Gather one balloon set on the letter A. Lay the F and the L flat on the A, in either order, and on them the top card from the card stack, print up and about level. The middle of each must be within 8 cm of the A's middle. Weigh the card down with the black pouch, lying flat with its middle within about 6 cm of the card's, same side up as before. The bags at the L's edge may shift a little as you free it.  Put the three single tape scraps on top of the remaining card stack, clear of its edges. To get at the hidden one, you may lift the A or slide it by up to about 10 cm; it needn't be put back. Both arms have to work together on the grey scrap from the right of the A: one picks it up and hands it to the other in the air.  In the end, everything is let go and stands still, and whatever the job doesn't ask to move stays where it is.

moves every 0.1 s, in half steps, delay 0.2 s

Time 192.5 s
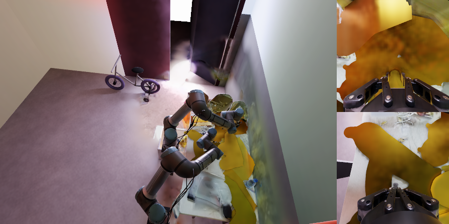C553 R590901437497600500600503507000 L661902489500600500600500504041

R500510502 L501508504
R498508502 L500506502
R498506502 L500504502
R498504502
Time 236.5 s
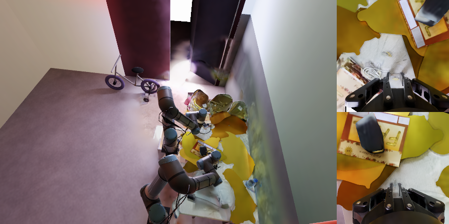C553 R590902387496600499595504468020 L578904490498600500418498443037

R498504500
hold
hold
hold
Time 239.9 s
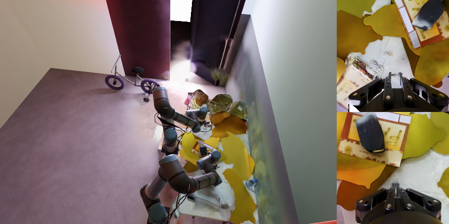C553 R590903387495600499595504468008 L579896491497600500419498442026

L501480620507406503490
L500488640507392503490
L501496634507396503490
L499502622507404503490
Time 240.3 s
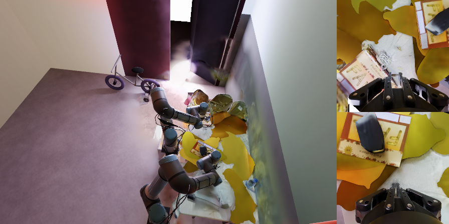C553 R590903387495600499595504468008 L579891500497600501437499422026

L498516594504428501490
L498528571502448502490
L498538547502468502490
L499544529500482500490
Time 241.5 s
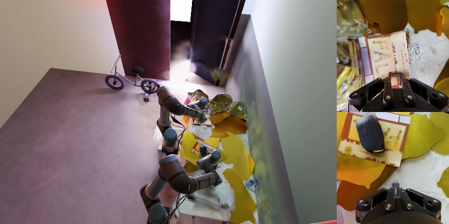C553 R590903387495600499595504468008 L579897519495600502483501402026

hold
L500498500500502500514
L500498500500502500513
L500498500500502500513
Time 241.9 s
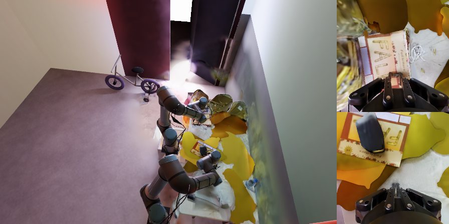C553 R590903387495600499595504468008 L579897519495600502483501401026

L500498500500500500513
L500484500500500500509
L500472500
L499462492502496500500
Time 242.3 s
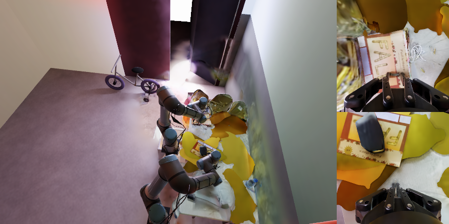C553 R590903387495600499595504468008 L579897519495600501482500402039

L497456484502492500500
L488468453502472498494
L478482425502454498494
L466502386501430496487
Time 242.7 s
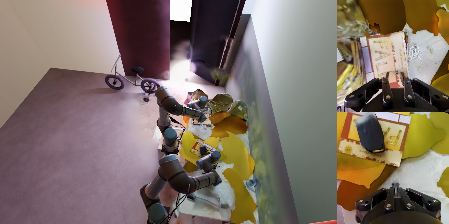C553 R590903387495600499595504468008 L579893518495600502484501401039

L456516355501412496487
L456522353501410496488
L457524359501414496489
L464520389499430496494
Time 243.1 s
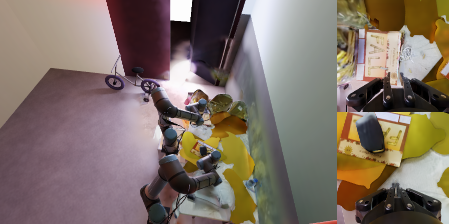C553 R590903387495600499595504468008 L575892507496600501509502400030

L472516413499446496495
L482510444500466498500
L490506467500480498500
L495504483500490500500
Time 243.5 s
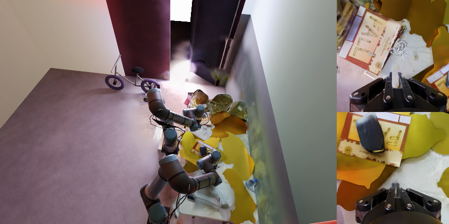C553 R590903387495600499595504468008 L571895492497600500539501408021

L498502490
L499502496
hold
hold
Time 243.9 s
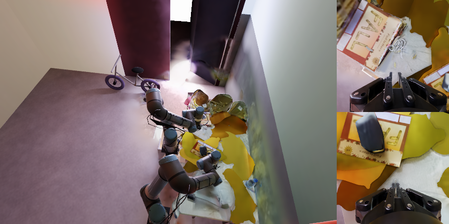C553 R590903387495600499595504468008 L570895489497600500545501411021

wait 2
L509508503
L516516507
L531532515
L542544521
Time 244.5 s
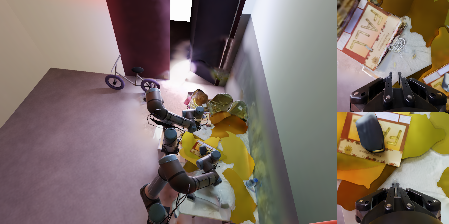C553 R590903387495600499595504468008 L570896489497600500545501411021

L538548518
L529546515
L518536509
L509528506
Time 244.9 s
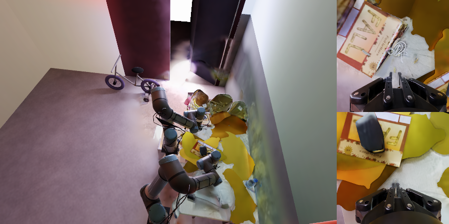C553 R590903387495600499595504468008 L574900491497600500545501411021

L505518503
L500510502
L500506502
hold
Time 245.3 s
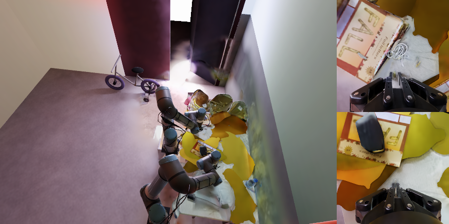C553 R590903387495600499595504468008 L576904491497600500545501411021

hold
hold
hold
hold
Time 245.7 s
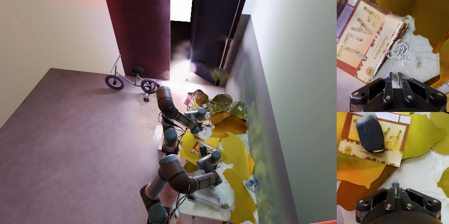C553 R590903387495600499595504468008 L576904491497600500545501411021

L500498500500500500480
L500498500500500500480
L500498500500500500480
hold
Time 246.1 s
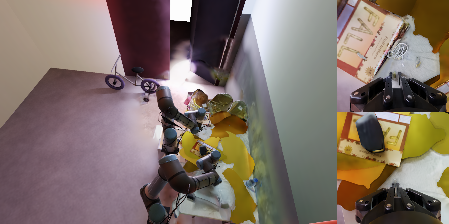C553 R590903387495600499595504468008 L576904492497600500545501411021

L500500500500500500493
L500500500500500500493
L500500500500500500493
hold
R500484500 L500486500
R500470500 L500472500
R500432502 L503444506
R503396506 L506420511
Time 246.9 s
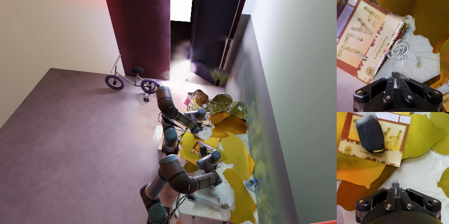C553 R590903387495600499595504468008 L576904492497600500545501411008

R504384534510496498492 L518420535500512500493
R505382562520492497492 L531428558500524502493
R506404613537484493492 L549450595500540502493
R509426655551478491492 L565468627501554504493
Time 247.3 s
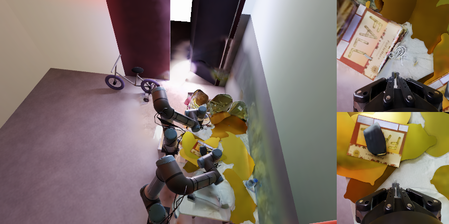C553 R590894388495600500595505469008 L576896493497600500544501410008

R511446689561472489492 L568486634501558504493
R513458709567468488492 L568498632501558504493
R511470720569466490492 L553516606501544504493
R512474725571466489492 L541532582501532504493
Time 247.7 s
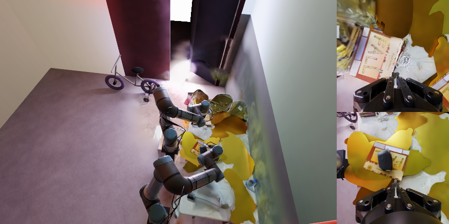C553 R591884405498598518597507477008 L583891506496600501526502403008

R510474726571466487492 L528540554500520502493
R509476724571466487492 L516544532500510502493
R507478702565470488492 L509536517
R506480682557472490492 L505524507
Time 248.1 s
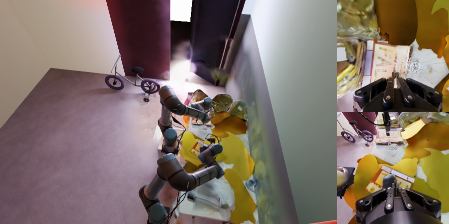C553 R593881431497589545600506493008 L589894517495600502510502401008

R504484639545478492492 L503514504
R502486605533484494492 L500508502
R502492569522490496492 L500506500
R501494540514494498492 L500504500
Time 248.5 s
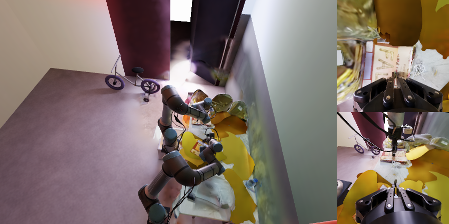C553 R594879454495576565600502506008 L590897518494600502509503400008

R500496522508496499492
R500498510
R499498506
hold
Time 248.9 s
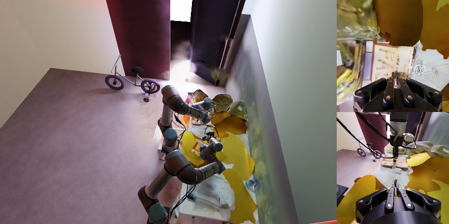C553 R594878460493571570600500509008 L590898518494600502509503400008

hold
hold
L500500500500500500514
L500498500500500500513
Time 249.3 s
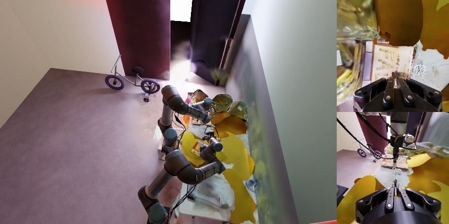C553 R594878460493570571600500510008 L590898518494600502509503400008

L500498500500500500513
L500498500500500500513
L500484500
L500468500
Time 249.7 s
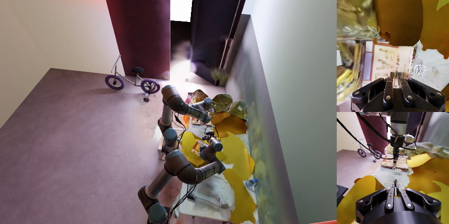C553 R594878461493570571600500510008 L590898518494600502509502400019

L501448486491500497500
L503432471485500497500
L507418428462500493500
L509406391443500490500
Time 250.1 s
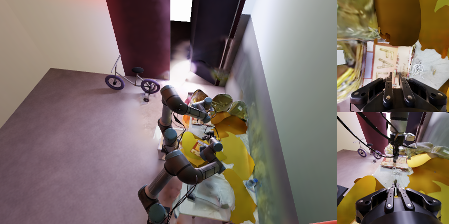C553 R594878461493570571600500510008 L589895518494600501509502400021

L513396354423498487500
L514386327410498485500
L515382319406498484500
L516380316404496485500
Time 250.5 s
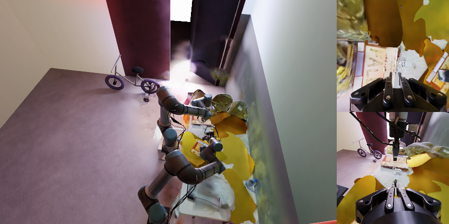C553 R594878460493570571600500510008 L590885506497598480509481402021

L514398337414496487500
L514416359423496487500
L512454382446498491500
L512486396464498494500
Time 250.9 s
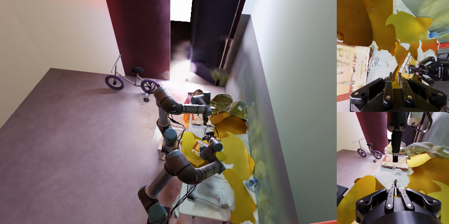C553 R594878460493570571600500510008 L592872484503583445507444417021

L508512417481500497500
L507526434489500498500
L504522457
L503516473
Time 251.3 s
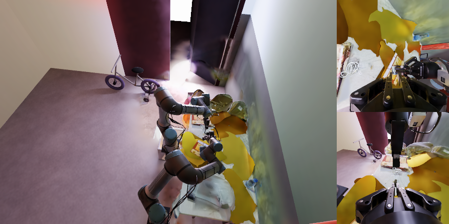C553 R594878460493570571600500510008 L593868472506572430506430429021

L501508486
L501504492
L501502496
hold
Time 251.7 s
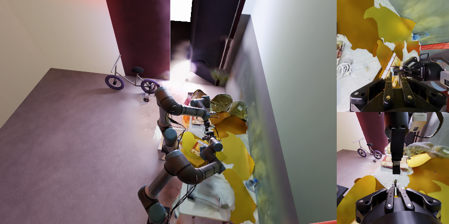C553 R594878460493570571600500510008 L593870468506571429506429430021

hold
hold
hold
hold
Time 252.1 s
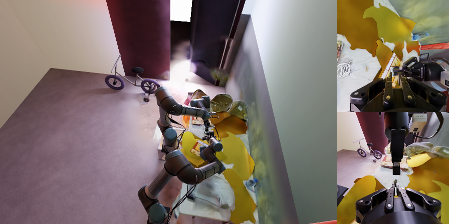C553 R594878460493570571600500510008 L593871467506570429506429430021

L499512492
L500520486
L500530478
L501534473
L500526480
L500518486
L501510492
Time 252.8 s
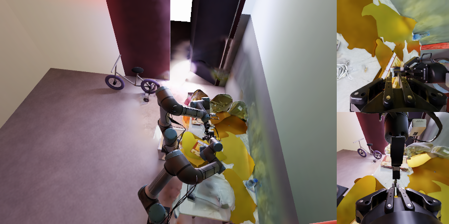C553 R594878460493570571600500510008 L594874465506570429506429430021

L499506496
hold
hold
hold
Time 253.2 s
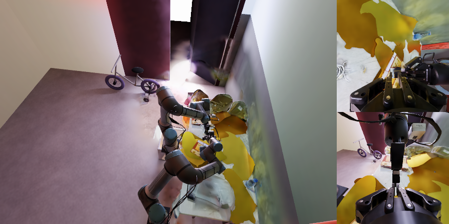C553 R594878460493570571600500510008 L594875463506570429506429430021

hold
L500498502500500500480
L500498502500500500480
L500498502500500500480
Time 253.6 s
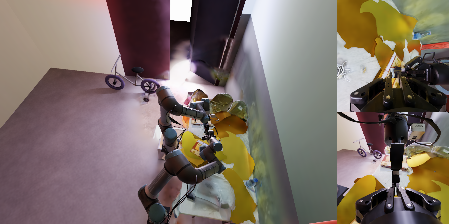C553 R594878460493570571600500510008 L594876463506570429506429430021

hold
L502498502500500500495
hold
hold
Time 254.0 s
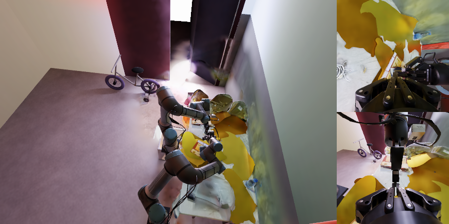C553 R594878461493570571600500510008 L593876463506570429506429430002

hold
R500502498498500500518
R500502498498500500518
R500502498498500500518
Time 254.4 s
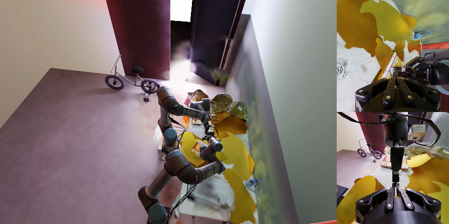C553 R594877461493570571600500510008 L594876463506570429506429430002

R500502498498500502518
R501494486500500500507 L497494509
R503486469 L497486517
R498470433487500498500 L501492549508500501499
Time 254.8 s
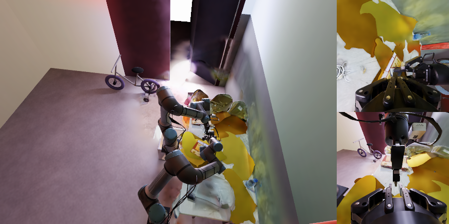C553 R594878460493571570600500510026 L594875463506570429506429430002

R492460400473500499500 L504498579513500502499
R478450356444500496500 L511514622523500502499
R466442321419500492500 L515528656529500503499
R461440312411500491500 L520540681535500504499
